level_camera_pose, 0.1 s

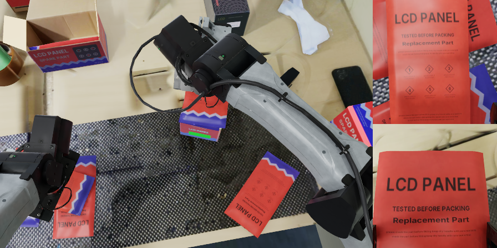R 50 579 348, 10 83 54, 99 -3 -14, 88. L -297 677 136, -37 92 12, 30 -1 95, 97. Camera 747, 0 93 38, 100 0 0
R513645337510583554599497486088 L426669284463592512530499595097

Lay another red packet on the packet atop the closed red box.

R513642342511580559598501480068 L425673283460591511527500596098
